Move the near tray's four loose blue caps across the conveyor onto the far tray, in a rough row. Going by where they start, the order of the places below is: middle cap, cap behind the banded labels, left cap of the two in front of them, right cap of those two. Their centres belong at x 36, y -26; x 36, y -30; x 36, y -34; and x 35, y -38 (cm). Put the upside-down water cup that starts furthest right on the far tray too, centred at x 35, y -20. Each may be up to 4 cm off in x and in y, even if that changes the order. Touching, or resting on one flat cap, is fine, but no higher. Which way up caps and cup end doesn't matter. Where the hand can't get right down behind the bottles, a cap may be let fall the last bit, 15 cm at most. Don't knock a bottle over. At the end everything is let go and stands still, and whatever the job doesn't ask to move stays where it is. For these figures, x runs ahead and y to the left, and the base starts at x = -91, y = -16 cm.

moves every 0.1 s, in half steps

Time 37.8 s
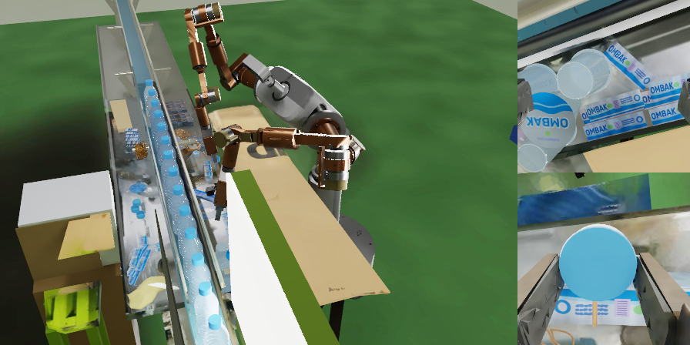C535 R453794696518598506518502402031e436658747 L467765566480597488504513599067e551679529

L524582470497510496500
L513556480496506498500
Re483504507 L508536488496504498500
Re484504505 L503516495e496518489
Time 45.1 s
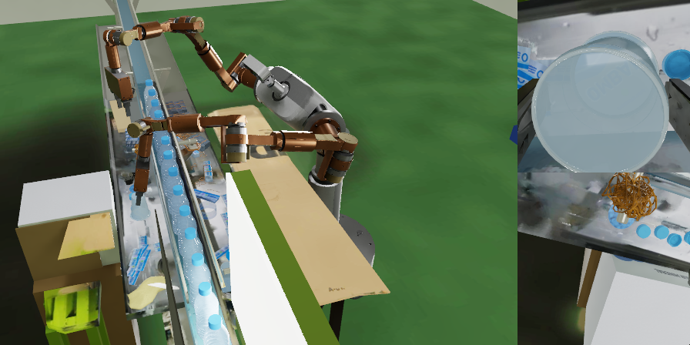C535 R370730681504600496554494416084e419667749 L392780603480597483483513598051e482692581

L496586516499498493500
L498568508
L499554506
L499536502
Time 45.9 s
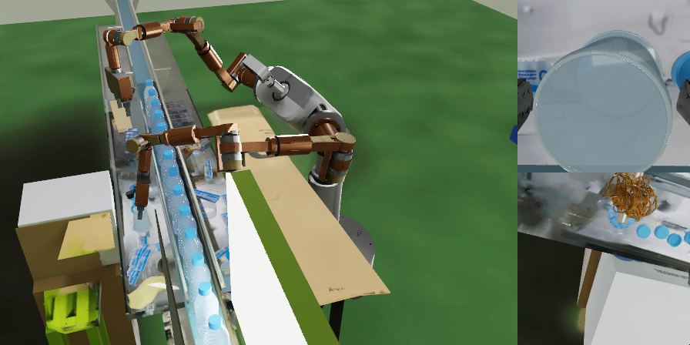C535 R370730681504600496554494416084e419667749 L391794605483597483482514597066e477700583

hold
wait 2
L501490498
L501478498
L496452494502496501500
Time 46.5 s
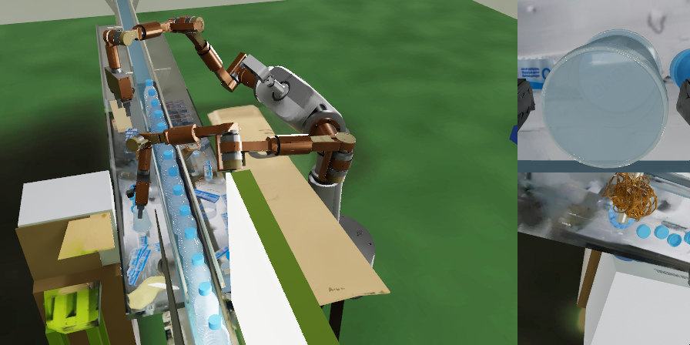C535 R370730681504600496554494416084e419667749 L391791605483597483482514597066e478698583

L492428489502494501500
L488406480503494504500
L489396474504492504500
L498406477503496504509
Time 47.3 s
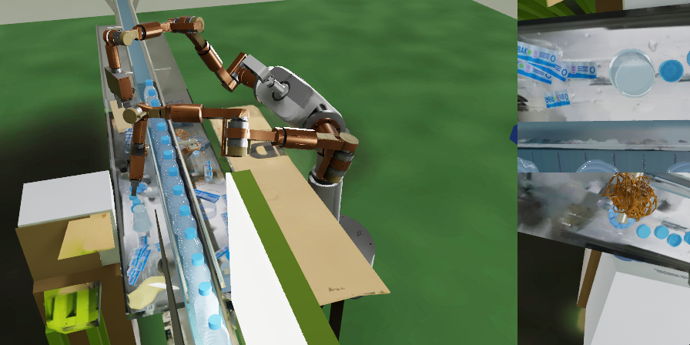C535 R370730681504600496554494416084e419667749 L391762599480597484478512597084e484687583

hold
hold
hold
hold
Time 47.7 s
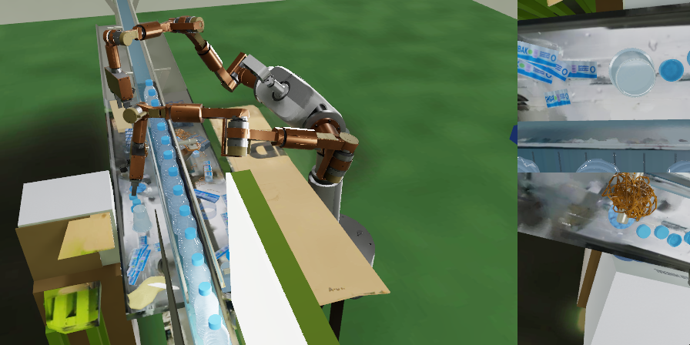C535 R370730681504600496554494416084e419667749 L391762599480597484478512597084e484686583

hold
hold
hold
hold
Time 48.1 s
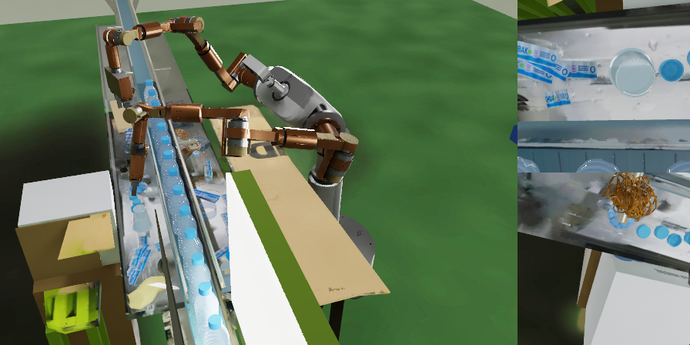C535 R370730681504600496554494416084e419667749 L391762599480597484478512597084e484686583

hold
hold
hold
hold
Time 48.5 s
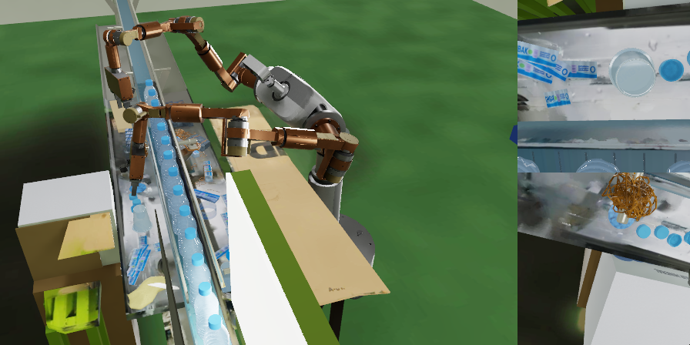C535 R370730681504600496554494416084e419667749 L391762599480597484478512597084e484686583

done
